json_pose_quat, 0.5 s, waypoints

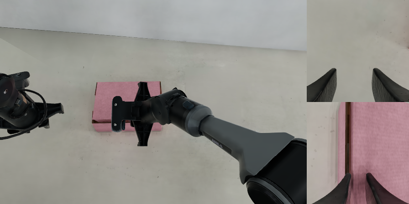R 340 66 87, 29 42 -86, 93 9 36, 15. L 264 295 144, 14 7 -99, 36 -93 -1, 39. Camera 21 -21 713, 51 5 -86, 9 -100 0
{"right": {"position": [0.340, 0.066, 0.087], "rotation": [0.026, -0.622, -0.736, -0.266], "gripper": 0.015}, "left": {"position": [0.264, 0.295, 0.144], "rotation": [0.020, -0.980, -0.182, -0.075], "gripper": 0.039}}

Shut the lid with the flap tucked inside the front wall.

{"right": {"position": [0.338, 0.066, 0.087], "rotation": [0.024, -0.622, -0.737, -0.263], "gripper": 0.046}, "left": {"rotation": [0.021, -0.980, -0.182, -0.074], "gripper": 0.040}}
